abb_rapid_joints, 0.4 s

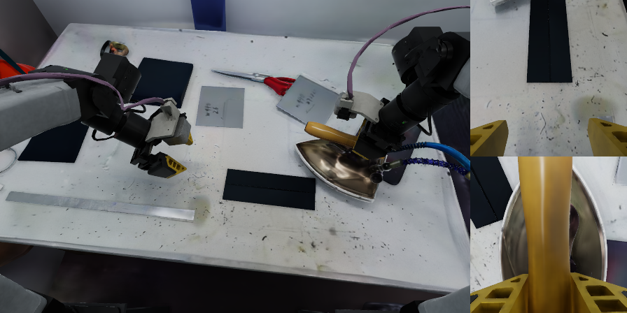R joints 2 103 85 -69 -12 -61, 343 -263 131, 5 22 -97, 89 -45 -5, 28. L joints -15 104 74 -51 47 77, 313 103 124, -8 -73 -67, -99 10 1, 60. Camera 51 -10 600, 48 1 -88, 2 -100 0
T_ROB_R: MoveAbsJ [2.0,102.8,85.5,-69.3,-12.5,-60.6], vmax, fine, tool0;
T_ROB_R: g_MoveTo 27.5;
T_ROB_L: MoveAbsJ [-14.9,104.0,73.9,-50.8,47.1,76.7], vmax, fine, tool0;
T_ROB_L: g_MoveTo 59.6;

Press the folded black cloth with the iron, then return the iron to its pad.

T_ROB_R: MoveAbsJ [-6.4,100.4,92.1,-69.9,-15.1,-65.0], vmax, fine, tool0;
T_ROB_R: g_MoveTo 0.0;
T_ROB_L: g_MoveTo 60.3;
